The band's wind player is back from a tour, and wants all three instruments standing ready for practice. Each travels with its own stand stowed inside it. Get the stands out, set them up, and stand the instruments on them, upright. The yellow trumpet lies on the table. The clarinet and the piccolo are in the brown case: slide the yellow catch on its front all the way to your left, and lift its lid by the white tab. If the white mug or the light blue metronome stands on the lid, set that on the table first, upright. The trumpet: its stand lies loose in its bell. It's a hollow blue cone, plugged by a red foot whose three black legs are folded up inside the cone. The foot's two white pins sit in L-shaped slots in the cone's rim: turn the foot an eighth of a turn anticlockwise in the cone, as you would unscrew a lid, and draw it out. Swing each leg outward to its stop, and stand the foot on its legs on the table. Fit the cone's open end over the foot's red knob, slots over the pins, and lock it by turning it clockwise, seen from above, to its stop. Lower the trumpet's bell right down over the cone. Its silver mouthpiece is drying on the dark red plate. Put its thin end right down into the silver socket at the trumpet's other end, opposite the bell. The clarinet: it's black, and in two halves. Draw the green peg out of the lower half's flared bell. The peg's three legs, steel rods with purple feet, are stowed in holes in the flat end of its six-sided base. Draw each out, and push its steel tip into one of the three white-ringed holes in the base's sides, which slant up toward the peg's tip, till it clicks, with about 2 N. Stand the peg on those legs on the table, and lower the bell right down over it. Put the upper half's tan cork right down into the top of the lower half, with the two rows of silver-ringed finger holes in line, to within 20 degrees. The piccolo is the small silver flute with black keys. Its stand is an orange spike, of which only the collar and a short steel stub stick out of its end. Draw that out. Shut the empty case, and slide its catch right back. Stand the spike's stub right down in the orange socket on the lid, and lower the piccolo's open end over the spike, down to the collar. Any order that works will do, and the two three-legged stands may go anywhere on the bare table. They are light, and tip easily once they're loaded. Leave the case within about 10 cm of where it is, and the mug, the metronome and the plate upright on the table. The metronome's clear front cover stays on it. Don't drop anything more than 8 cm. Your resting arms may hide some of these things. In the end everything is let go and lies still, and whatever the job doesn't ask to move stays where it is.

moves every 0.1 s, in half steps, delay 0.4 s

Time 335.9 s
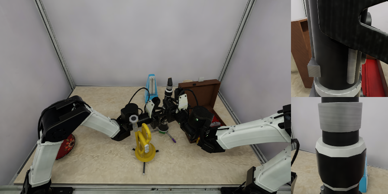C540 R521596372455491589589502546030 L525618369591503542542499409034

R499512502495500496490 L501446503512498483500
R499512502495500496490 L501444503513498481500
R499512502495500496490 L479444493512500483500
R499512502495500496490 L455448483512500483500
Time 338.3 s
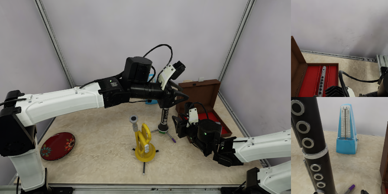C540 R538617366466518592594513532042 L538572344592532522524498403036

R575530554442568552500 L494488511500490500500
R572524543443568551500 L498484506499494497500
R566512528442568548500 L501480504499496496500
R563502519441568546500 L501478503499496496500
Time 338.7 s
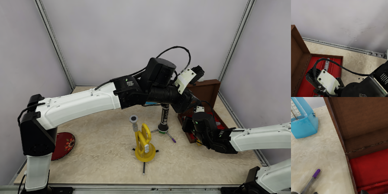C540 R555633377491546589595531493042 L543574343586541531534500406036

R562492510442568542500 L501478503500496494500
R563488502441568539500 L502486501
R561486495439570537500 L503498499
R560484491437570536500 L503498497
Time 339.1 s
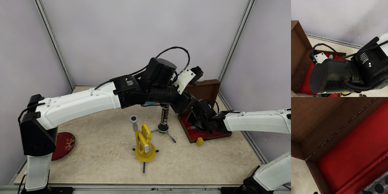C540 R568641382507573568579538452042 L542574344585542533536500407036

R554482489440568535500 L503498497
R551480485441566531500 L503498497
R541478484451554526500
R530476487461544521500
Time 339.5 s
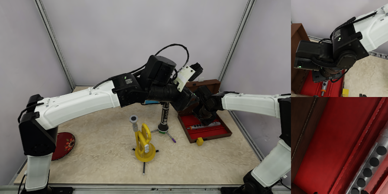C540 R577644382511591540555528422042 L542573345585541534538499407036

R516474491479528512500
R508470501494518506500
R505470510506510502500
R504470520511506499500
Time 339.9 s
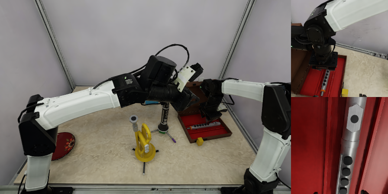C540 R586647379504600504523503403042 L542573344585541534537499407036

R506470527513506498500
R508472528515506499500
R508474528513504498500
R508480520511502497500
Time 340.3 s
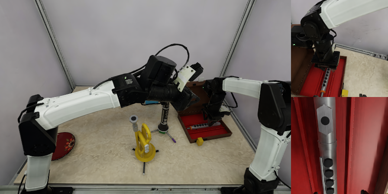C540 R587647375500600495518495402042 L543572344585540534537499407036

R506484515509502497500
R505488510507500498500
R504490506505500497500
R505490504
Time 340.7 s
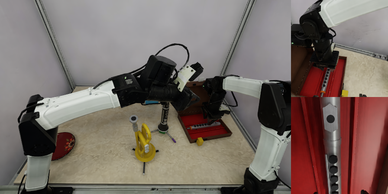C540 R587645378500600498516498401042 L543572344585540534537499407036

R503492503
R501496503
hold
hold
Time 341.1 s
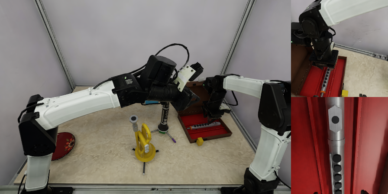C540 R587644378501600499516499401042 L543572344585540534537499407036

hold
R500522500500500500490
R501542504502500501490
R501542503502500501494
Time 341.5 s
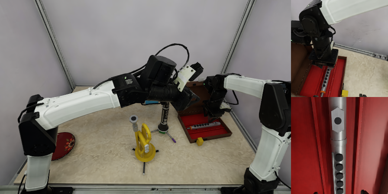C540 R587643379501600501516500401042 L543572344585540534537499407036

R501556498
R501556498
R501552496
R502554494
R500554494494500498500
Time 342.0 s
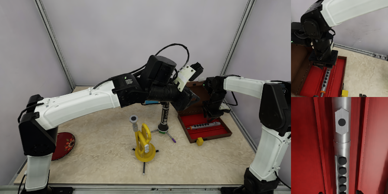C540 R587645380501600503516503401033 L543572344585540534537499407036

R501556492492498499500
R501552490492500499500
R502554488490498499500
R503556486490500499500
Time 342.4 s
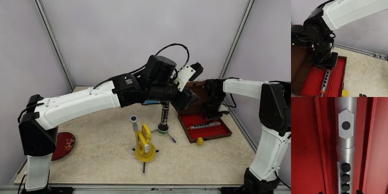C540 R587648380501600505516505401033 L543572344585540534537499407036

R503558486490500499500
R501558484490500499500
R501550484490498499500
R503542486490498499500
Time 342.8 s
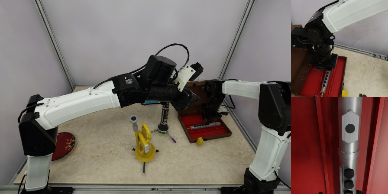C540 R587650381500600506516506401033 L543572344585540534537499407036

R503538486490498499500
R503538486490500499500
R501538485490500499478
R501534485490500499478
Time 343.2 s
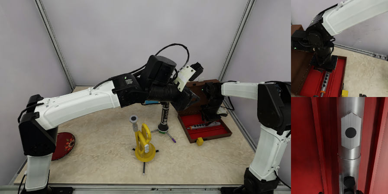C540 R587653381500600506516506401033 L543572344585540534537499407036

R501520490494500500486
R501520498
R501520498
R501520498
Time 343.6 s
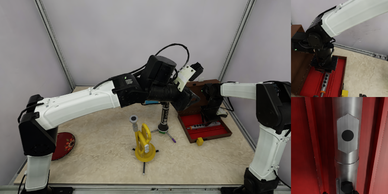C540 R587654380501600503516503401020 L543572344585540534537499407036

R501520498498500499506
R499520497
R499520497
R499520497
R501520498
R501520498
R501520498
R501520498
R501520498
R501520498
R499512496
R499504496
R500498494
R500490494
R500490494
R500490494
R499492496
R499490496
R501490498498500499521
R501492498498500499521
R499492502500500500515
R499494504
R499496504
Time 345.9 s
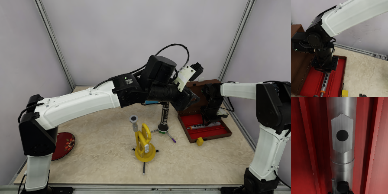C540 R587654379501600502516502401021 L543572344585540534537499407036

R499496504
R499496504
R499498504
R499502504
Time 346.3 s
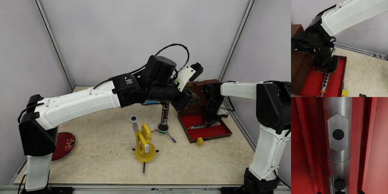C540 R587654378501600501516501401035 L543572344585540534537499407036

R501506504
R499510504
R499514504
R499518502
R500522500
R499526502
R500528500
R501528496
R502528494
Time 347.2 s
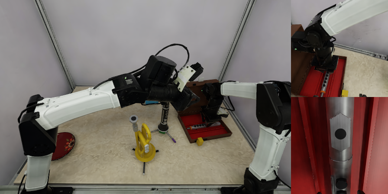C540 R587653379501600502516501401035 L543572344585540534537499407036

R501528492
R501530490
R501528490
R501526490
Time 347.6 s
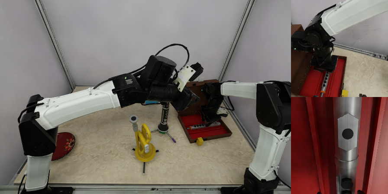C540 R587653380501600504516503401035 L543572344585540534537499407036

R501520492
R499512496
hold
hold
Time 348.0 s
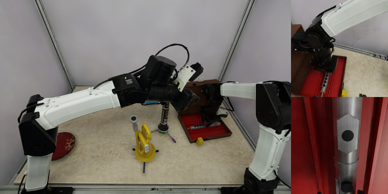C540 R587655380501600503516503401035 L543572344585540534537499407036

hold
hold
hold
R501502498
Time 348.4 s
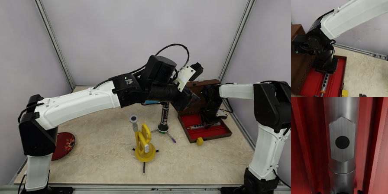C540 R587657379501600501516501401035 L543572344585540534537499407036

R501504496
R501504498
hold
R499498502502500501475
R499498502502500501475
R499498502502500501484
R499498502502500501492
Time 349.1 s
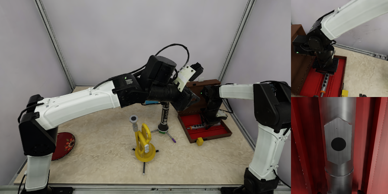C540 R587658379501600501516501401035 L543572344585540534537499407036

R499498502502500501492
R499498502502500501492
hold
hold
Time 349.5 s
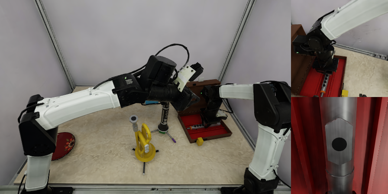C540 R587658379501600501516501401020 L543572344585540534537499407036

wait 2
R500476500
R500452500
R501418498
R500382500
R494352500508498509490
R492340493514498515490
R487342468518496527490
R483346450520494536490
R477348442523492544490
R471352442527490547490
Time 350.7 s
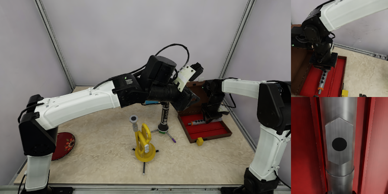C540 R587644380500600505516505401020 L543572344585540534537499407036

R465360440528488547490
R463366439531486546490
R461372439534484545490
R463374439534484545490
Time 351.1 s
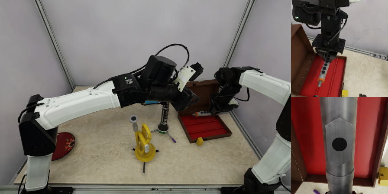C540 R587623374485597517513519403020 L543572344585540534537499407036

R453386444527484539490
R444398452521484532490
R439414467513484523490
R442420478511488518490
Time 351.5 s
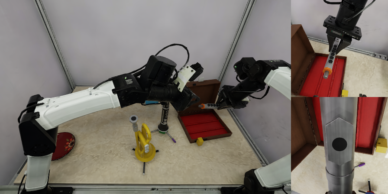C540 R584605366468589532511537408020 L543572344585540534537499407036

R456434487509492516490
R469450492506496513490
R478462495505496510490
R482462496507496511490
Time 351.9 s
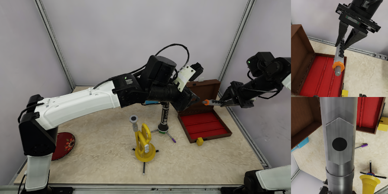C540 R580597361460584536511543410020 L543572344585540534537499407036

R481462500509494509490
R483462501509494509490
R483466501508494509490
R485478499504496508490
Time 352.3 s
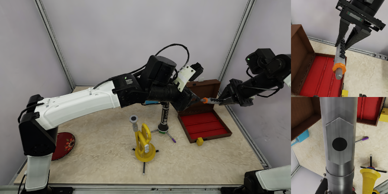C540 R577594360458584535510543410020 L543572344585540534537499407036

R492494499
R496502499
hold
R502504501
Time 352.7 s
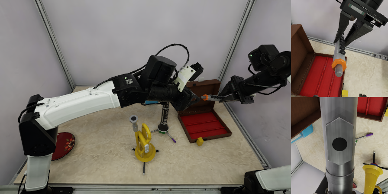C540 R576589360455581538510547412020 L543572344585540534537499407036

R502504501
R502504501
R501504503
R501504503
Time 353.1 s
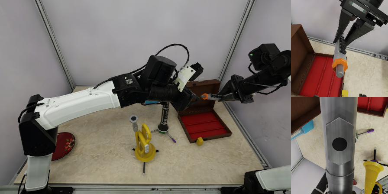C540 R575589360453580537510547412020 L543572344585540534537499407036

R502504501
R502504501
R502504501
R501504503
R502504501
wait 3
L513502504
L527506509502502501500
L536506512
L534498511
L521484507
L513474504504502495500
L511468504504502493500
L515472505504502493500
L511478504504502495500
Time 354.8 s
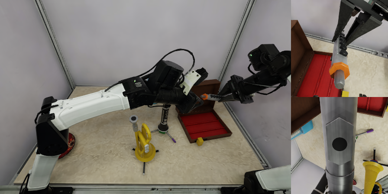C540 R575589360453581537510546412020 L548578346584543533537499407036

L513484504
L511482504
L513478504504502495500
L509476503504502495500
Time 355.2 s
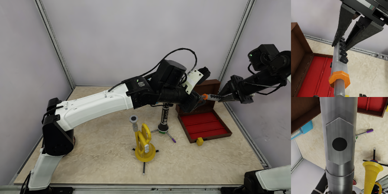C540 R575589360453581537510546412020 L550578347584542534537499407036

L504476501
L500476500
L498472499504502495500
L498472499504502495500
